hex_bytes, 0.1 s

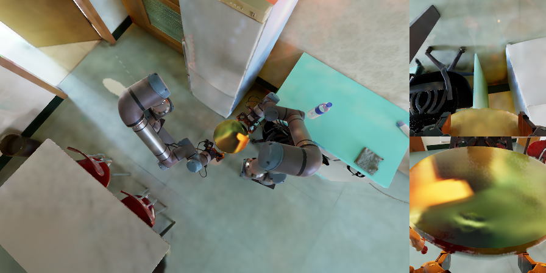R 244 1274 306, -53 71 -45, -64 1 77, 87. L 99 1273 182, 54 71 45, -64 0 77, 88. Camera 1366, 0 98 20, 100 0 0

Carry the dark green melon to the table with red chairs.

8357FC8388008008000008337FB7CD800800800000
